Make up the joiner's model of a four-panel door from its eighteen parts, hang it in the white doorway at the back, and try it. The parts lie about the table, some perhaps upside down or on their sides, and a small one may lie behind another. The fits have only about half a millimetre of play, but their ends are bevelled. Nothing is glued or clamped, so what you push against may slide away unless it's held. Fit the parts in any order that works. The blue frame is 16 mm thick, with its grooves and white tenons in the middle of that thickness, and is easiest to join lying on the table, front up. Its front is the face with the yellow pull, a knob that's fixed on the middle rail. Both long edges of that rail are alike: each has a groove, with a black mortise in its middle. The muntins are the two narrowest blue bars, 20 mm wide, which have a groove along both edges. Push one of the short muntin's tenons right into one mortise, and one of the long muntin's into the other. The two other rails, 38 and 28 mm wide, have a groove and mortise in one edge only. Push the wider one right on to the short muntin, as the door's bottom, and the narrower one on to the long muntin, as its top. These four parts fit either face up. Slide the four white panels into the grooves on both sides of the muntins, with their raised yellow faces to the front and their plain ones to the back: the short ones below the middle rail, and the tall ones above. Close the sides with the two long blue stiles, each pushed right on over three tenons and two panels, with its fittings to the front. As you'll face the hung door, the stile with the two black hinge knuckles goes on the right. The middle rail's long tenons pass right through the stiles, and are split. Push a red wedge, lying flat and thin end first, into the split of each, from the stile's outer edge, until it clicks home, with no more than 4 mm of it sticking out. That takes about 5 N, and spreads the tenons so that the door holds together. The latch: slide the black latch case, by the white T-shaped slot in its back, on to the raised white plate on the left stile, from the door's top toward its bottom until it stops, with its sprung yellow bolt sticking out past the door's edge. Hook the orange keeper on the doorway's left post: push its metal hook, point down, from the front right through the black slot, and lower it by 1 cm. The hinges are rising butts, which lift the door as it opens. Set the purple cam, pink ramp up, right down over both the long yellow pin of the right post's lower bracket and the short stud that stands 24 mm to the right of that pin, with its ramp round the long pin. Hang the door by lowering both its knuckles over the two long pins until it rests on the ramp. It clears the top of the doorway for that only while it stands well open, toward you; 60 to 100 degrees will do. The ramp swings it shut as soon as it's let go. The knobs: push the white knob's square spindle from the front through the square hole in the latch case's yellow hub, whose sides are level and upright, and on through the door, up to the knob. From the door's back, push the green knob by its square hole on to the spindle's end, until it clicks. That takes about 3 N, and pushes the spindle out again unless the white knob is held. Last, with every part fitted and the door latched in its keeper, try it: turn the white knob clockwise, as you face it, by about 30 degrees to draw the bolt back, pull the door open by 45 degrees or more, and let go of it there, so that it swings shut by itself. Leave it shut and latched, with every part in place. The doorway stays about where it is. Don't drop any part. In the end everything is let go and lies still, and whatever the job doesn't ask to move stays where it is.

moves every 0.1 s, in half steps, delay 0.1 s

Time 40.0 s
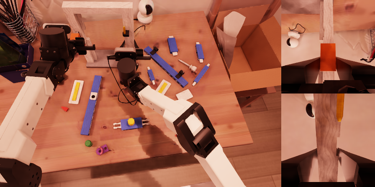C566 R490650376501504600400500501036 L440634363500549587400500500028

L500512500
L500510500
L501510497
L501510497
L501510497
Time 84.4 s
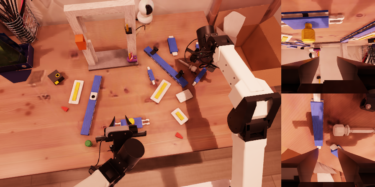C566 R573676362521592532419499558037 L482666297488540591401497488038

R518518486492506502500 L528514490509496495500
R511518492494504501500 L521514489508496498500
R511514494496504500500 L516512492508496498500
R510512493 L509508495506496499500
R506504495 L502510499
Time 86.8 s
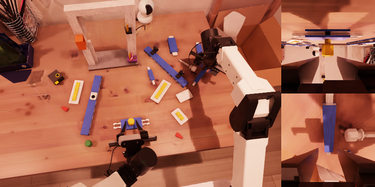C566 R577681360522594526422501562037 L491674296488533594401501487038

R502534504 L500516509
R500530504 L502514508
R501526506 L502516508
R502522504 L504512507
R501520502 L505508506
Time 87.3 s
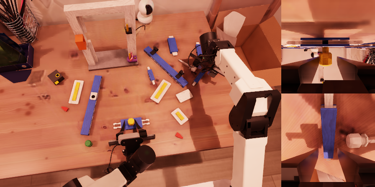C566 R578685360522594526422501562037 L489678297487533593401500486038

R501514502500500500464 L506504503501502497462
R499512503500500500464 L505502502501502497462
R500510500500500500478 L503502501499502498476
R500508500498500501482 L502502499499502498476
R500508500498500501482 L502502499499502498476
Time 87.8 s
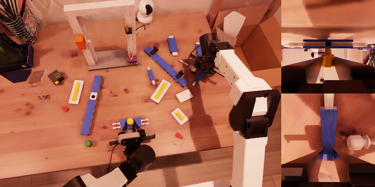C566 R578687361522594527422500563019 L490679298487532594401501486026

R500510500498500501482
R500508500 L504508498496504500490
R500508500 L505514497494504501490
R498508501 L506518495492506502490
R497506499 L507524492492506502490
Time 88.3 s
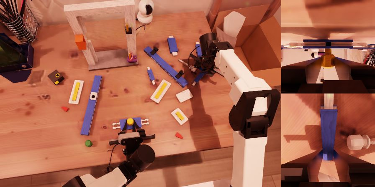C566 R578687361522594527422500563019 L490679298487533594401501486026

R499506498 L509528491490508503490
R499506498 L509530491488510504490
R499506498 L509530491488510504490
R497506499 L509530491489510501490
R497506499 L509530491489510501490
R499506498 L509530491488510502490
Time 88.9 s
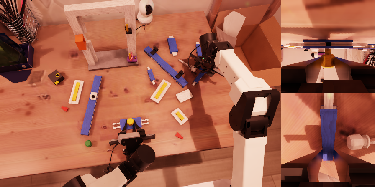C566 R578687361522594527422500563019 L490679298487533594401501486026

R499506498 L509528491488510502490
R499506498 L509530491488510504490
R497506499 L509530491488510504490
R497506499 L509528491489508501490
R496478497 L506530490488508504490
R494452497 L504530491488508504490
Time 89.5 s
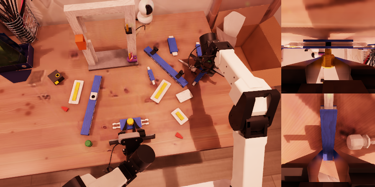C566 R578687361522594526422500563019 L490679298488533594401501487026

R468442494500492500490 L504530491488508504490
R444440496504486500490 L506530490488508504490
R436448495504484500490 L506530490488508504490
R434454499507484501490 L504530491488508504490
R431462498509482500490 L504530491488508504490
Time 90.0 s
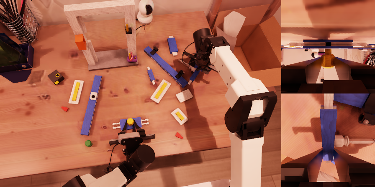C566 R569679360519594527418500557019 L490679298488533594401501487026

R423466495509480500490 L506530490488508504490
R443470499507484501490 L506530490488508504490
R444472498507486501490 L504530491488508504490
R436470495507484501490 L504530491488508504490
R424466493510480502490 L506530490488508504490
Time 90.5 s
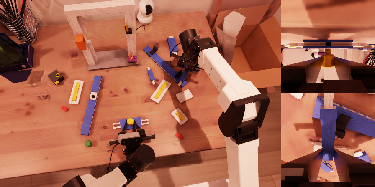C566 R555677358516594532412499547019 L490679298488533594401501487026

R436470495510484502490 L506530490488508504490
R440470493508486503490 L506530490488508504490
R435472489507484501490 L506530490488508504490
R429470485507480501490 L504530491488508504490
R442470488508484503490 L504530491488508504490
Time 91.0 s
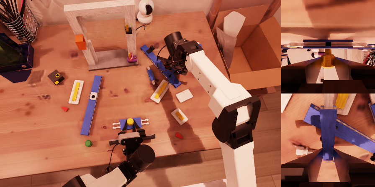C566 R539675356511593536406497535019 L490679298488533594401501487026

R444474489505486502490 L506530490488508504490
R437478483504484500490 L506530490488508504490
R428482479504480500490 L506530490488508504490
R442488481502484499490 L504530491488508504490
R448492482502486499490 L506530490488508504490
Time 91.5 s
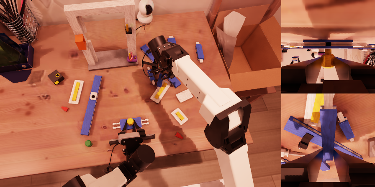C566 R524673352505592539403496522019 L490679298488533594401501487026

R440496477499484498490 L506530490488508504490
R433498472499482498490 L506530490488508504490
R444496475499484498490 L506530490488508504490
R448496475499486498490 L504530491488508504490
R444496471499484498490 L504530491488508504490
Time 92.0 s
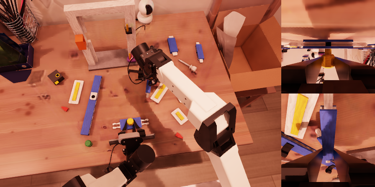C566 R511675346502593538401497511019 L490679298488533594401501487026

R437500466499482498490 L506530490488508504490
R449496472500484500490 L506530490488508504490
R451496472499484498490 L506530490488508504490
R446496465499484498490 L506530490488508504490
R440502459498482496490 L506530490488508504490
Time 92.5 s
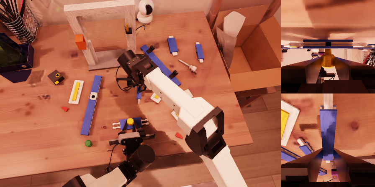C566 R499677340499593536400499500019 L490679298488533594401501487026

R454496468499486498490 L504530491488508504490
R463502472500488500490 L506530490488508504490
R466506475500488500490 L506530490488508504490
R465510476502488499490 L506530490488508504490
R470500482502490499490 L504530491488508504490
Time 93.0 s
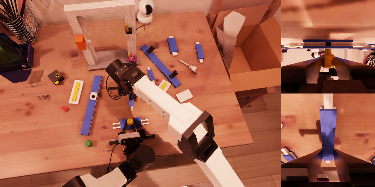C566 R490681332497594534401501490019 L490679298488533594401501487026

R485508492 L504530491488508504490
R498512501 L506530490488508504490
R499512503 L506530490488508504490
R497504506 L504530491488508504490
R494500505 L506530490488508504490
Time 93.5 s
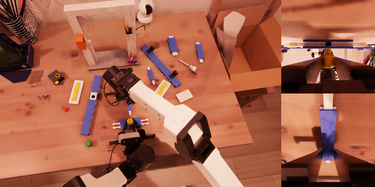C566 R487687330497595533401502487019 L490679298488533594401501487026

R496498497 L506530490488508504490
R499496489 L506530490488508504490
R501496484 L504530491488508504490
R500496479 L506530490488508504490
R500498482 L506530490488508504490
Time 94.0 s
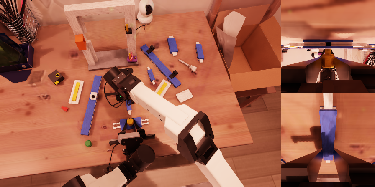C566 R487687330496594535401500487020 L490679298488533594401501487026

R498496488 L506530490488508504490
R499496489 L504530491488508504490
R499496489 L504530491488508504490
R499496489 L506530490488508504490
R499496489 L506530490488508504490
R499498489 L506530490488508504490
R498498492 L504530491488508504490
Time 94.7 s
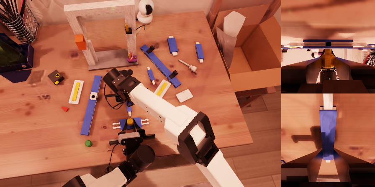C566 R487687329496593535401501487020 L490679298488533594401501487026

R500498496 L504530491488508504490
L506530490488508504490
L506530490488508504490
L504530491488508504490
L504530491488508504490
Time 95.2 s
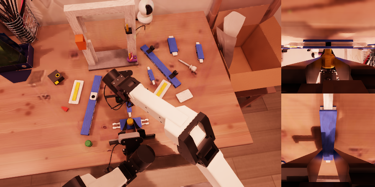C566 R487687328497594535401501487020 L490679298488533594401501487026

R500498500 L506530490488508504490
R499498498499502503490 L506530490488508504490
R501496497 L504530491488508504490
R501496497 L505530488488508504490
R499498494 L506530490488508504490
R498498492 L504530491488508504490
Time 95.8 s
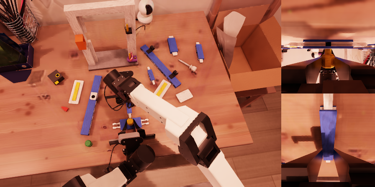C566 R487687327496594533401500487020 L490679298488533594401501487026

R497498490 L504530491488508504490
R498498488 L506530490488508504490
R499500485 L506530490488508504490
R499498485 L506530490488508504490
R498498483496498502490 L504530491488508504490
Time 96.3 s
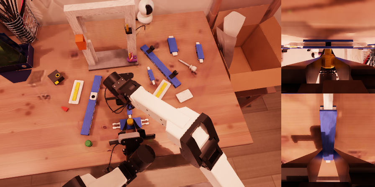C566 R488687326496594535401500488020 L490679298488533594401501487026

R500498482 L504530491488508504490
R501498484 L506530490488508504490
R501498484 L506530490488508504490
R499498485 L504530491488508504490
R500498487 L503530489488508504490
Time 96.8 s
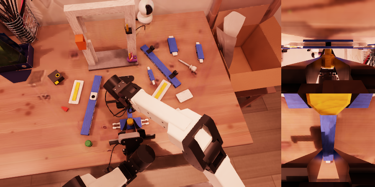C566 R488687322495594533401500487020 L490679298488533594401501487026

R500498491 L506530490488508504490
R500498491 L504530491488508504490
R498500492 L504530491488508504490
R500500491 L506530490488508504490
R500500491 L506530490488508504490
